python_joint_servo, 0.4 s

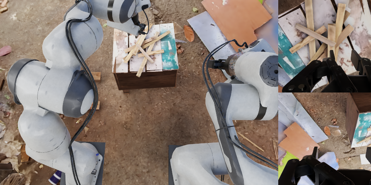R joints 6 -66 -15 -160 -16 124 1, 344 -320 639, 48 -1 -88, 1 100 0, 88. L joints -18 14 -2 -107 -6 120 5, 567 36 474, -5 -8 -100, 38 92 -9, 36. Camera -37 -22 1402, 32 2 -95, 4 -100 -1
right.servo_j([0.110, -1.145, -0.266, -2.790, -0.274, 2.165, 0.020])
right.gripper.move(0.088)
left.servo_j([-0.309, 0.238, -0.038, -1.869, -0.108, 2.088, 0.079])
left.gripper.move(0.036)

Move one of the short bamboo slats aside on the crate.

right.gripper.move(0.087)
left.servo_j([-0.336, 0.362, -0.048, -1.694, -0.096, 2.001, 0.031])
